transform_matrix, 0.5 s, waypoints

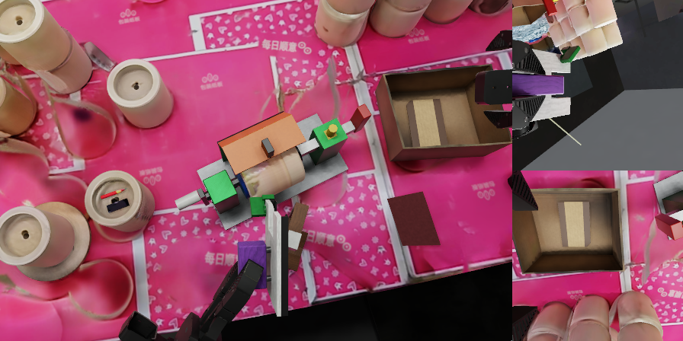R 453 -484 291, 40 -7 -91, 90 -17 41, 108. L 230 33 363, 62 -74 26, -42 -3 91, 24. Camera 213 28 1021, 24 -6 -97, -25 -97 0
right matrix: 0.182 0.898 0.400 0.453 0.983 -0.168 -0.070 -0.484 0.005 0.406 -0.914 0.291; gripper: 0.108
left matrix: 0.663 -0.417 0.621 0.230 0.673 -0.031 -0.739 0.033 0.328 0.908 0.260 0.363; gripper: 0.024

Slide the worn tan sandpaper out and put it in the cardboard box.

right matrix: 0.068 0.911 0.406 0.461 0.997 -0.045 -0.067 -0.463 -0.043 0.409 -0.912 0.278
left matrix: 0.662 -0.423 0.619 0.229 0.673 -0.027 -0.739 0.033 0.329 0.906 0.267 0.365; gripper: 0.000
